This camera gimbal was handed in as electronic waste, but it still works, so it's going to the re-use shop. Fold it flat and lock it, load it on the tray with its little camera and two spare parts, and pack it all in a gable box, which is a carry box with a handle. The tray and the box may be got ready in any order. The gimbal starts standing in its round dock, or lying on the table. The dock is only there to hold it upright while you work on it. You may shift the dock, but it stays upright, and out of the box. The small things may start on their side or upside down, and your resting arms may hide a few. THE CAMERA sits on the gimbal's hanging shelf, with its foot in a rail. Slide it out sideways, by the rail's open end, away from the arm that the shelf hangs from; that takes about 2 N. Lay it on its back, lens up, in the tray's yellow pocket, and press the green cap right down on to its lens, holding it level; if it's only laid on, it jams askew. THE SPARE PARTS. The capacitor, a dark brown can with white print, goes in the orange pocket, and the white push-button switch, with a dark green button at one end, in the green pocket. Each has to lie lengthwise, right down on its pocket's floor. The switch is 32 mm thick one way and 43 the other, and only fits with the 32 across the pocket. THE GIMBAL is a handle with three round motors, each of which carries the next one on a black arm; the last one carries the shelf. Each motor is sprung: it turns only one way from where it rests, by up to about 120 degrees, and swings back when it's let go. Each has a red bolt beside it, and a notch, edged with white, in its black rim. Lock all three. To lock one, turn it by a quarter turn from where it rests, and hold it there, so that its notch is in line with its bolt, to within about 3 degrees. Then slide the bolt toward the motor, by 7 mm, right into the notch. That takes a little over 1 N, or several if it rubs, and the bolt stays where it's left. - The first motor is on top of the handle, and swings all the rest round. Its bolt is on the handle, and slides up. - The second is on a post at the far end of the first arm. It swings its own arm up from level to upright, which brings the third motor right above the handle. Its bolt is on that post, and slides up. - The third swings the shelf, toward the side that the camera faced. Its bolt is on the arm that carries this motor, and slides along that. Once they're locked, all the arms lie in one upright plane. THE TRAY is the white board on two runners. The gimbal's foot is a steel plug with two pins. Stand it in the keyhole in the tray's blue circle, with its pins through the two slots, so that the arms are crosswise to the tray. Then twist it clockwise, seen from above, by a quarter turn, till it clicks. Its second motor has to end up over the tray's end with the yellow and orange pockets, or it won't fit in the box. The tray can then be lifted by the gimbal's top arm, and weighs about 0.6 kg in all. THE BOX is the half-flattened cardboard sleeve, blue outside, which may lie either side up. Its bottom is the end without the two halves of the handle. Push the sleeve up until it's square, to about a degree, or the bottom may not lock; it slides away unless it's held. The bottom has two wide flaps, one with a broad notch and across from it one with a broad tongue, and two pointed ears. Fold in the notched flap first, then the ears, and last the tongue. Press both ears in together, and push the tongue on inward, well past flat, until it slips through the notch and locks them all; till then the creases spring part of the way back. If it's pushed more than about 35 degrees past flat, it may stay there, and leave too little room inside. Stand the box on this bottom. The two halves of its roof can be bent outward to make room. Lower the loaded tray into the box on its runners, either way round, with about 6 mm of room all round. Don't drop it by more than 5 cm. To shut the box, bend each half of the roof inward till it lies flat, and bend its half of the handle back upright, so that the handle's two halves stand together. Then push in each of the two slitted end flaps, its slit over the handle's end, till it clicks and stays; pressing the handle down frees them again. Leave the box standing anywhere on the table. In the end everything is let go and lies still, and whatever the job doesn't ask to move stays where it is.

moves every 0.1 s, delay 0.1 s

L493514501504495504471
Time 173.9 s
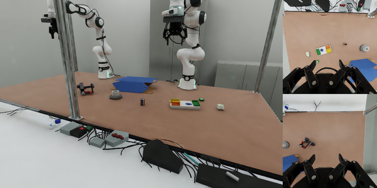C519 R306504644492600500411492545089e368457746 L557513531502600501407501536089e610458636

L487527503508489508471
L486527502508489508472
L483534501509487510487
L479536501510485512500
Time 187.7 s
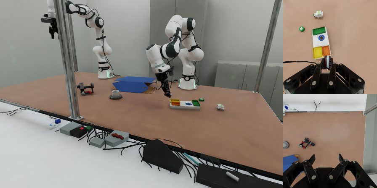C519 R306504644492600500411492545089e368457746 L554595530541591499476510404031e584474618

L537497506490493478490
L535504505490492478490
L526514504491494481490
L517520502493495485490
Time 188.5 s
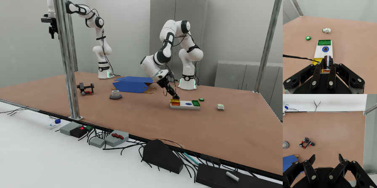C519 R306504644492600500411492545089e368457746 L568601531569572494490501401031e575481618

L501504500
L501505500
L501506500
L500508500
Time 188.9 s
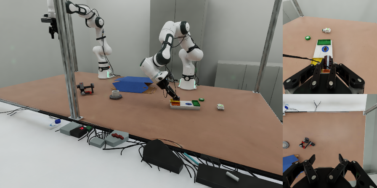C519 R306504644492600500411492545089e368457746 L568603531570571494490501400031e573482617

L500508500
L499506499
L498504499
L498502499
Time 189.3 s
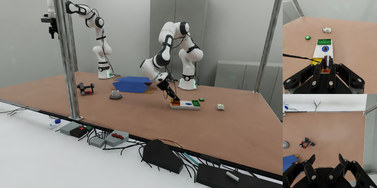C519 R306504644492600500411492545089e368457746 L569604532571570494491501400031e573483617

L498501499
L498501499
L498501499
L498501499
hold
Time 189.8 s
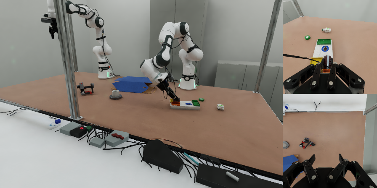C519 R306504644492600500411492545089e368457746 L568605531571571493490500400031e572484617

hold
L501501502
L502501503
L502501503
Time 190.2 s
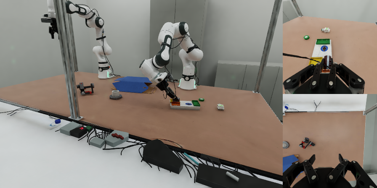C519 R306504644492600500411492545089e368457746 L568604530571570492489499401031e571484617

L502501503
L501501503
L500501503
L500500503
L500500503
L500500503
L500500503
L500500503
L500500503
L500500503
L500500503
L500500503
L499500503
L499499502
L499499502
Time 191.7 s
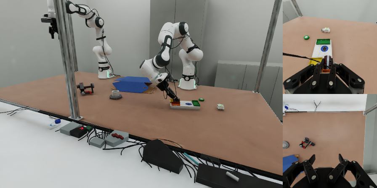C519 R306504644492600500411492545089e368457746 L568605531571570492489499401031e571484617

L499499502
L499500503
L499501503
L499503504501499501490
L498504504
L498506504
L498508503
L498510502
L498512502
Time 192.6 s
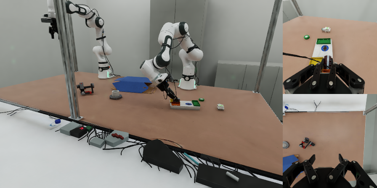C519 R306504644492600500411492545089e368457746 L568606532570571492489500401031e571484617

L498511501
L498509501
L498507500
L497505500
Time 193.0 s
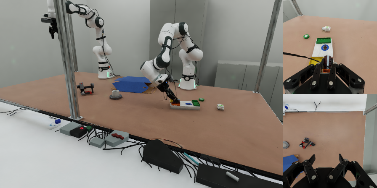C519 R306504644492600500411492545089e368457746 L569608532570571492489500401031e571484617

L497504500
L497504500
L497504500
L497504500
L498504500
L498503499
L499502498
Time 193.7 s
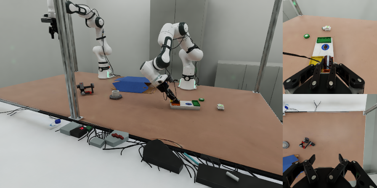C519 R306504644492600500411492545089e368457746 L568608532570571493489501401031e571485617

L499501497
L499501497
L499501497
L499501497
L499501497
L499501497
L499501498
hold
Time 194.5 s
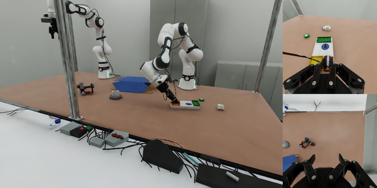C519 R306504644492600500411492545089e368457746 L568609532570571493489500401031e570485617

hold
hold
hold
hold
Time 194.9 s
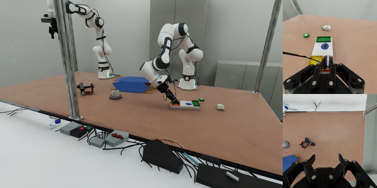C519 R306504644492600500411492545089e368457746 L568609532570571493490500401031e570486617

hold
L501498501500499499514
L501498501500499499513
L501498501500499499513
L501498501501500499508
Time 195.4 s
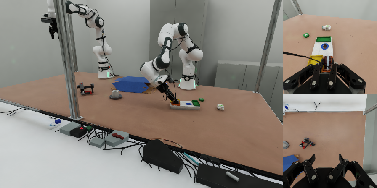C519 R306504644492600500411492545089e368457746 L568609532570571493490500400040e570486616

L501499501
hold
hold
hold
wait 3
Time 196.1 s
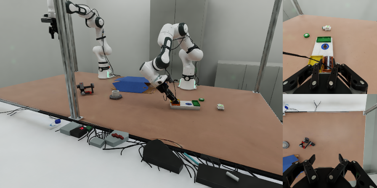C519 R306504644492600500411492545089e368457746 L568609532570571493490500400044e570486616

hold
hold
L502477500500500500540
L503455500500501500540
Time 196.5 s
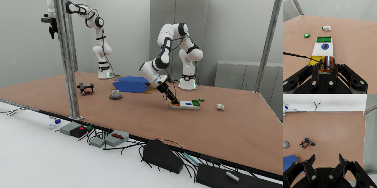C519 R306504644492600500411492545089e368457746 L568609532571570493491500400044e570485616

L516451500500502501540
L530453500500503501532
L541462502500503501520
L552476504500504500509
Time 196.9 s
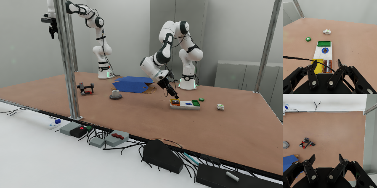C519 R306504644492600500411492545089e368457746 L570599530571570495492501400084e574481618

L556487505499505500500
L555495505499506501500
L554498505499507502500
L553497505499507502500
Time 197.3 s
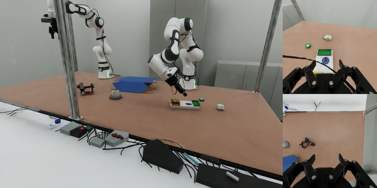C519 R306504644492600500411492545089e368457746 L585595530572569495492502400089e580475620

L552496505499507502500
L551495505499507502500
L551496506499507503500
L550496506499507503500
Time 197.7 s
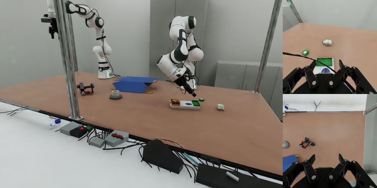C519 R306504644492600500411492545089e368457746 L599595530572569494490502400089e585472620

L549497507499507503500
L548497507499507503500
L547497507500507503500
L546499507500507504500
